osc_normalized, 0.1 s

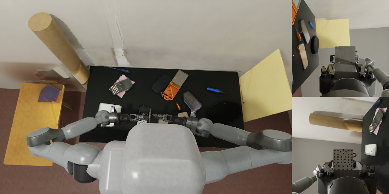R 262 -52 249, 19 98 -9, 9 -11 -99, 77. L 249 -18 246, 6 -99 11, -8 10 99, 65. Camera 63 -2 1274, 29 0 -96, 4 -100 1

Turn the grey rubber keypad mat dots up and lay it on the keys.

[0.002, 0.012, -0.002, 0.000, 0.000, 0.000, -0.72, 0.000, 0.000, 0.000, 0.000, 0.000, 0.000, -0.28]
